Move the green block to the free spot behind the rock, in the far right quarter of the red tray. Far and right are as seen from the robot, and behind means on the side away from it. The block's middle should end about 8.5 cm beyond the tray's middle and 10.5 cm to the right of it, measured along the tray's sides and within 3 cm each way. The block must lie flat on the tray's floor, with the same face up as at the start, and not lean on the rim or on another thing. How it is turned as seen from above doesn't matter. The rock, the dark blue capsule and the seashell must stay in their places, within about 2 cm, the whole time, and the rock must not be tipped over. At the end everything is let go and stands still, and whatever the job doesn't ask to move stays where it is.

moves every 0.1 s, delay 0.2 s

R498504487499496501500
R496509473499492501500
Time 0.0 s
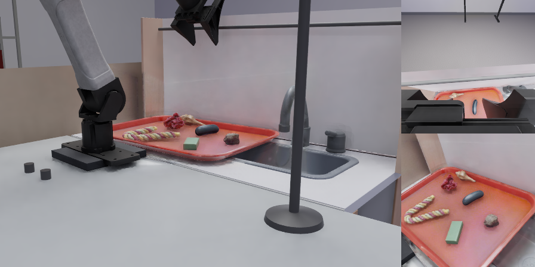C513 R504504515552566555573499432074

R493516463498487502500
R486528460496483504500
R484535465495481505500
R484537469496479505500
R484535470497479505500
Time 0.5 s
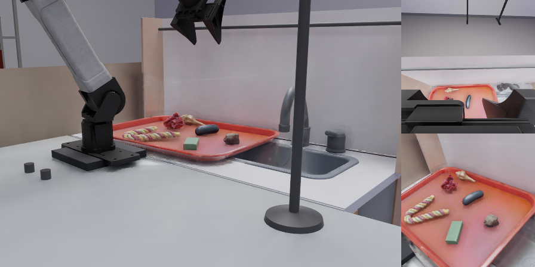C513 R505504502550564558577498436074

R484534471497479504500
R485534473498478503500
R486535473499477502500
R488535474499478501500
R490538476499478501500
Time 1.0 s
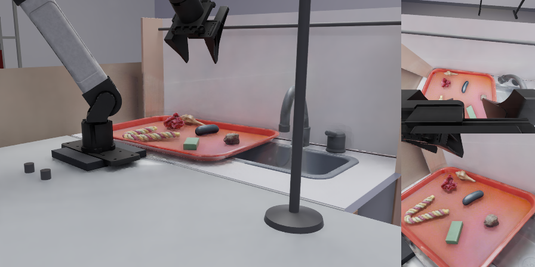C513 R501514486536570562587500450074

R491539476499478501500
R491539476500479500500
R492540476500479499500
R492539478500480499500
R492536482499482499500
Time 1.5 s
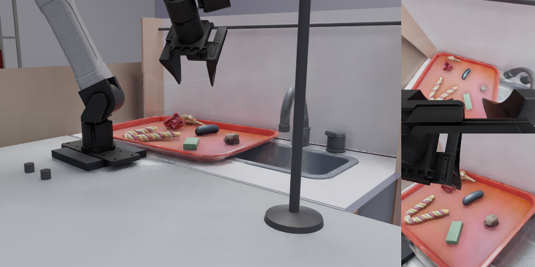C513 R498526474520572566595502468074

R492531486500484499500
R490528490500487501500
R489526492500490503500
R487525494500492504500
R487522495500493505500
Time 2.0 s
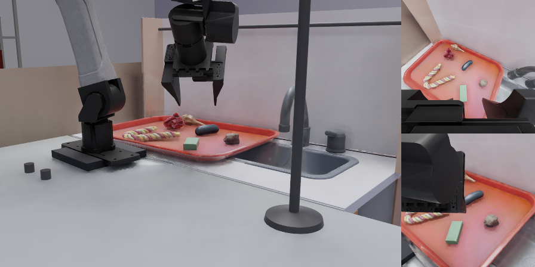C513 R499535466512572568599497485074

R487521496500494505500
R487520497500495506500
R486520497500496506500
R486520497500497506500
R486518497500497506500
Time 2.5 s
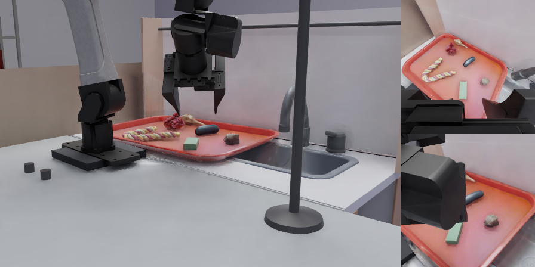C513 R499540464508573568600496493074

R487515499500498507500
R488513500500499507500
R488512501500499506500
R488511501501499506500
R488511502501500506500
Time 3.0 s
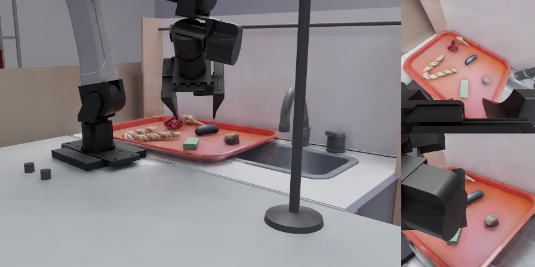C513 R498542463506573568600496495074

R490509501501500505500
R494505500500500503500
R498502500
R499501500
hold
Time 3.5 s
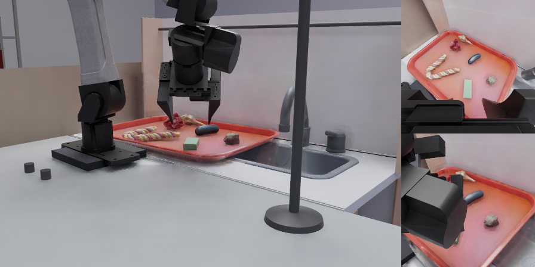C513 R495544463502573568600501496074

R499506507500501501500
R500511514500502500500
R499519521501504501488
R498523526501506502488
R497519523502506503500
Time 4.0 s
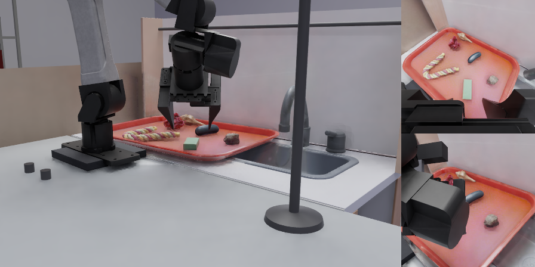C513 R496548464503574567600500496069

R495515519503506504500
R497509513503504502500
R498506511503503502500
R499501509502501501460
R500499507502501501460
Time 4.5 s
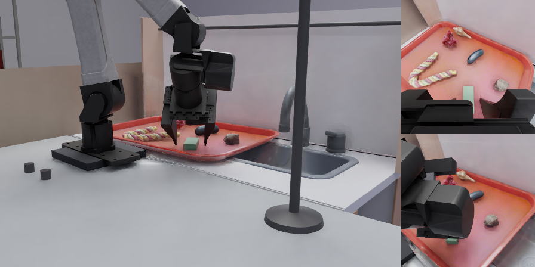C513 R495558470505574567600501491062

R500498506502500501460
R500498506502500500474
R500498506502500500476
R500498506502500500476
R500498505502500500476
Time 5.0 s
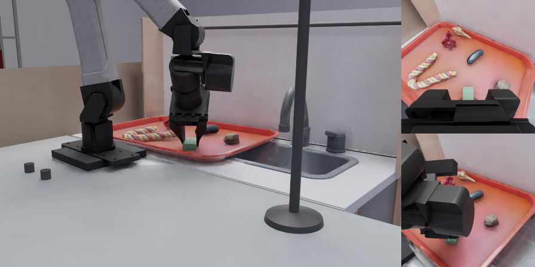C513 R495558471506574567599501490025

R501493503501500497490
R501489502500500494490
R504478502499500490490
R505469503499500488490
R506467505499500489490
